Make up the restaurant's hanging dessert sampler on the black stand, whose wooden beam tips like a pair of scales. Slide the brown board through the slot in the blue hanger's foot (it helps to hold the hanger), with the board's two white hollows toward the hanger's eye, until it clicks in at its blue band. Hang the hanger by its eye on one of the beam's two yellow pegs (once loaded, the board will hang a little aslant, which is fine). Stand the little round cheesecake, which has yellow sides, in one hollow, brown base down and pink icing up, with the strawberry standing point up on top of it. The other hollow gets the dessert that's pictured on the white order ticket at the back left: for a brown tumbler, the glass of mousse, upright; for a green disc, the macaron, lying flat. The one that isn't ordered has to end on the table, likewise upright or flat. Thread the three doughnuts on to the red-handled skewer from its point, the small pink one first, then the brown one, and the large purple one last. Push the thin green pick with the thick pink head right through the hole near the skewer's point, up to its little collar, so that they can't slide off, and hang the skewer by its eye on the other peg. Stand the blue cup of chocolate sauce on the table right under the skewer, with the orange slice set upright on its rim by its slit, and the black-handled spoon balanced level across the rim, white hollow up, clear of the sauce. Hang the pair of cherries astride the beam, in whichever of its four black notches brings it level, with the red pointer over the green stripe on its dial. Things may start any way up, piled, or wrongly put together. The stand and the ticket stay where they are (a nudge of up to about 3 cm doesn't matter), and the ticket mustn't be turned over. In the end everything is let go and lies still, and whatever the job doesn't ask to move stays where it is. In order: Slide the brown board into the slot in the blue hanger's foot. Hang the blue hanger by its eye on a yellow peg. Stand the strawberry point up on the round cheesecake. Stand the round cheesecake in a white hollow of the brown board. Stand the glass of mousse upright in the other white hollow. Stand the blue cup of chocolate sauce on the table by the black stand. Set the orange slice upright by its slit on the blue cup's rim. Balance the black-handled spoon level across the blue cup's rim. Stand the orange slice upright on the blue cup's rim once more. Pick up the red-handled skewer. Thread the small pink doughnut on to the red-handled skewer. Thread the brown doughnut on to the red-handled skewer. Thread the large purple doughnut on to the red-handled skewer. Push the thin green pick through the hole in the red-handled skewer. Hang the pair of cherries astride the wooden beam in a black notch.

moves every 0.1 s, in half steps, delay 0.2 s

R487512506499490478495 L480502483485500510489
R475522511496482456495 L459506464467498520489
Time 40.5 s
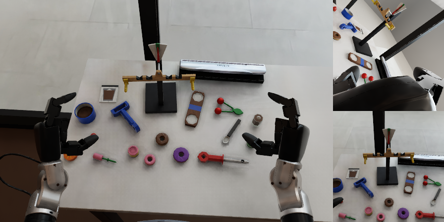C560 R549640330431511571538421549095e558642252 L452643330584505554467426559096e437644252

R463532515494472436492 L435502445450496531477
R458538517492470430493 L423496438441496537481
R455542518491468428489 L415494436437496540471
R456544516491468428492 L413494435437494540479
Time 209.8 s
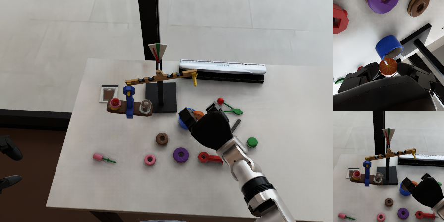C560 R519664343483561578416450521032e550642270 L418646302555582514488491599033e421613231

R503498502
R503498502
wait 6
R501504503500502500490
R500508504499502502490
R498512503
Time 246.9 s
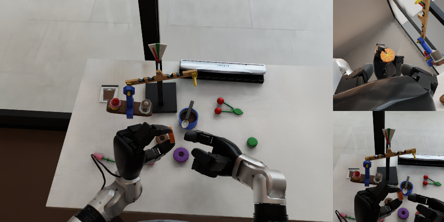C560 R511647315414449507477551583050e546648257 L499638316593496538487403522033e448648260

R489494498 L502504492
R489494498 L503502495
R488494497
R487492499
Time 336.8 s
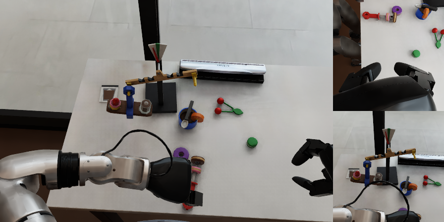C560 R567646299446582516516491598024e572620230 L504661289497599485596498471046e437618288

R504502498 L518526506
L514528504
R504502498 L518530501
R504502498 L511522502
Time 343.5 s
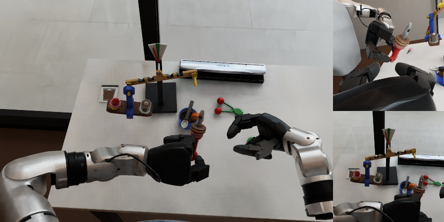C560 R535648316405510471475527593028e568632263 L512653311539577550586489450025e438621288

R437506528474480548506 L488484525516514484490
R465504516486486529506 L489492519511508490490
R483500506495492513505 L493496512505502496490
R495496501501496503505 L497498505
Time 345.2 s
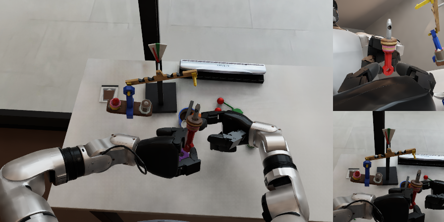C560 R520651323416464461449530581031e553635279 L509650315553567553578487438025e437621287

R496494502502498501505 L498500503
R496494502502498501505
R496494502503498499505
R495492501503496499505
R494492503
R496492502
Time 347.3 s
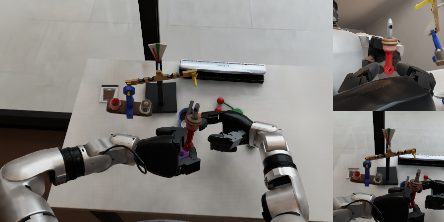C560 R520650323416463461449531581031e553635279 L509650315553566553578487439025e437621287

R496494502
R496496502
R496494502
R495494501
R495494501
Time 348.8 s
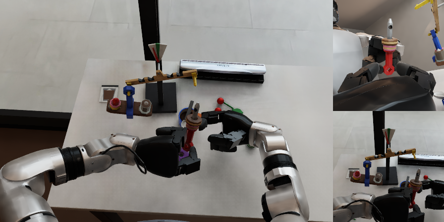C560 R520651323416463461449531581031e553635279 L509650315553566553578487439025e437621287

R495494501
R495494501
R496494502
R498494503
R499496502
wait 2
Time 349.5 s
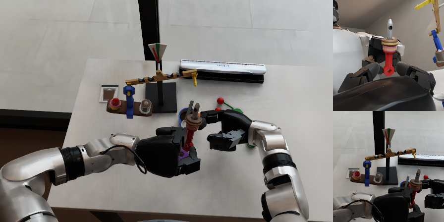C560 R520650323416464460449530580031e553635279 L509650315553566553578487439025e437621287

hold
R489492496
R477488491
R472484488498500503500
R474486489
R477486491
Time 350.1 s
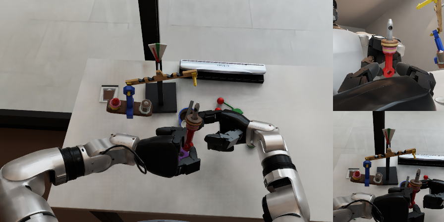C560 R518649323416465459448530580031e553635278 L509650315553566553578487439024e437621287

R485490494
R487492495
R487492495
R485492494
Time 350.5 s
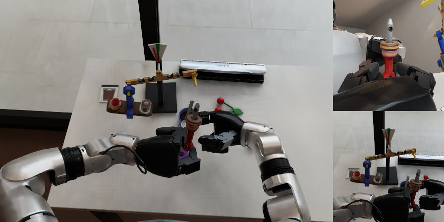C560 R514647321416464459448530580031e554637276 L509650315553566553578487439024e437621287

R485490494
R489492496
R494494499
hold
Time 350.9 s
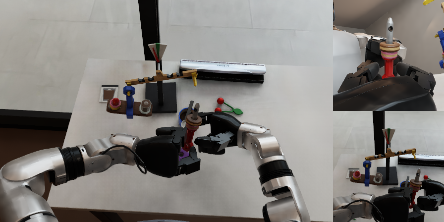C560 R512646320416464459448530580031e554638275 L509650315553566553578487439024e437621287

hold
hold
hold
hold
hold
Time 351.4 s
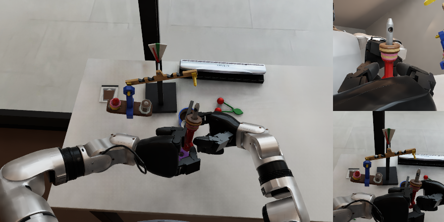C560 R511646320416464459448530580031e554638275 L509650315553566553578487439024e437621287

hold
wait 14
R500500500498500499467
R500500500498500499467
R500500500500500500478
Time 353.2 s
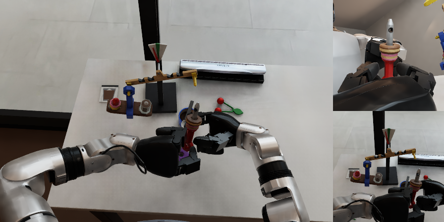C560 R511646320416463460448530580028e554638274 L509650315553566553578487439024e437621287

R500500500500500500490
R500500500500500500490
R500500500500500500490
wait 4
L500500500500500500527
L500500500500500500527
L500500500500500500522
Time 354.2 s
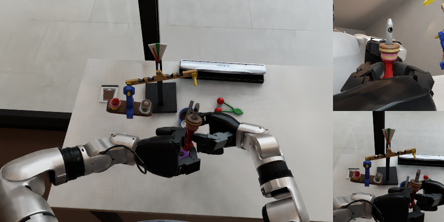C560 R511646320416463460448531580014e554638274 L509650315553566553578487439025e437621287

L500502500500500500515
L500502500500500500510
L500500500500500500508
L501500498500500500507
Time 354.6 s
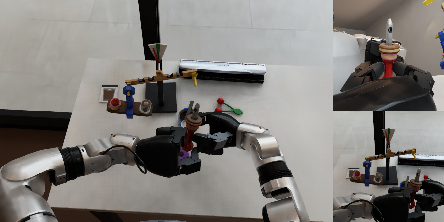C560 R511646320416463460448531580014e554638274 L509650315553566553578487439038e437621287

L501500498500502500506
L501500498500502500506
L501500498500502500505
L500502500500500500505
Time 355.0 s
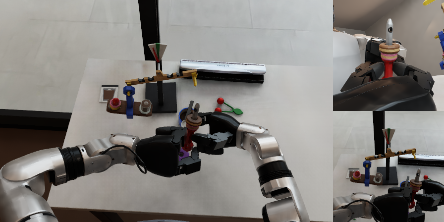C560 R511646320416463460448531580014e554638274 L509650315553566553578487439040e437621287

L501500498500500500505
L501500498500500500505
L501500498500502500505
L501500498500502500505
L501500498500502500505
L501500498500500500505
L501500498500500500505
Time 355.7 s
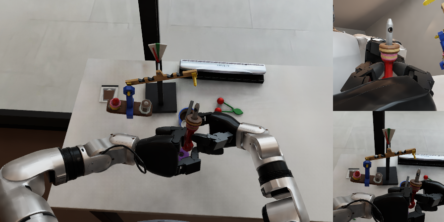C560 R511646320416463460448531580014e554638274 L509650315553566553578487439041e437621287

L489484484500500500505
L476468470500502500505
L473470463492494505507
L484482460484488507507
R513498505514504499490 L498504468475478511509
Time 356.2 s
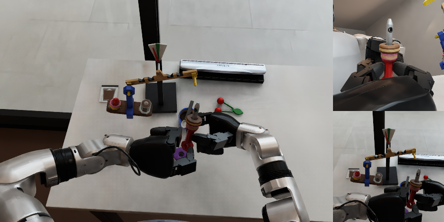C560 R511646320416463460448531580014e554638274 L506647314551566555579488440041e434619286

R527498513529506498490 L506520478470472515508
R538498518541510497490 L509530484469470517510
R542500520545512494490 L508534486468470518509
R541496522547512495490 L508536486468468518510
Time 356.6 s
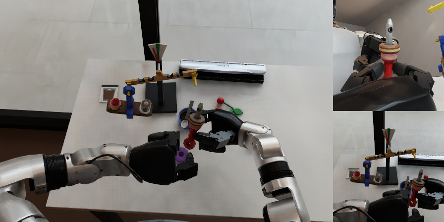C560 R514646321416467458450523583014e554638274 L505647310538576552588487454044e432617284

R541500522545510494490 L508536486468468518509
R539498521541510494490 L507532488470470515510
R535498516536510494490 L506528490476474514509
R527498513530508497490 L505522491480480511508
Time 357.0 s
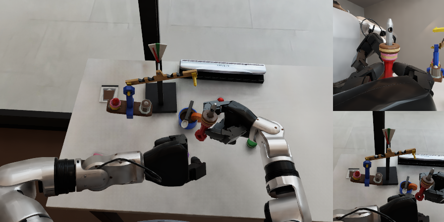C560 R520645324412480456455501589014e554637275 L506653308520588543596491474049e434621285

R518500508520504498490 L502514492487488506507
R514500508515504497490 L502512492490490506508
R512500507514504496490 L504512493490490506508
R515498511518504497490 L504512493489488507507
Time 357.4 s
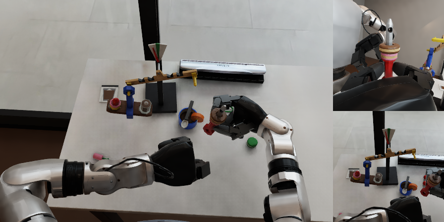C560 R525645326410488457459488590014e554636277 L507657308510593535599495487052e437623286

R516500509518504497490 L503512495489488507506
R516500509518506497490 L503514495489488507506
R510502506511504497490 L502510497491492504506
R504500505505502499490 L501506498496496502505
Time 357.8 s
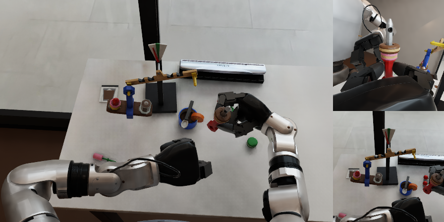C560 R527644327409493458460479590014e553634279 L508659307503596529600498494054e439625286

L501502498500498500505
L501500498500500500505
L502500497500500500505
L502500497500502500505
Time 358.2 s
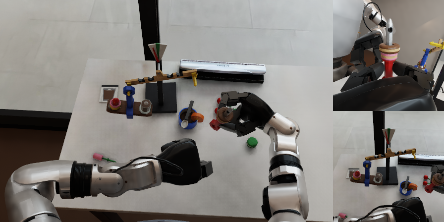C560 R528645328409494459462477589014e553634280 L508660307501596526600500497054e440626287

L502500497500502500505
L502498497501502498505
L502498497501502498505
L502498497501502498505
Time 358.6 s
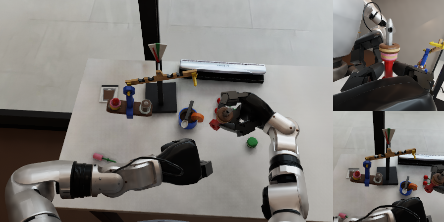C560 R528645328409495459461477589014e553634280 L507660307501597526600500497054e440626287

L502500497500502500505
L502500497500502500505
L502500497500502500505
L502500497500502500505
L502500497500502500505
L502500497500502500505
L502500497500502500505
L502498497501502498505
L501498498503502499505
L501498498501502498505
L502500497500502500505
L502500497500500500505
L502500497500500500505
L502500497500502500505
L502498497501502498505
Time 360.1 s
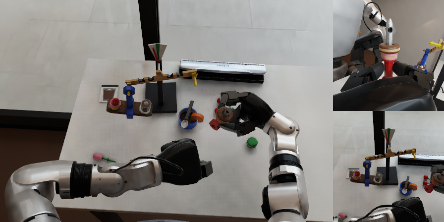C560 R528645328409495459461477589014e553634280 L507660307501597526600500497054e440626287

L502498497501502498505
L502510517500502500505
L504522537500502500505
L502534552500500500505
L503534550500500500505
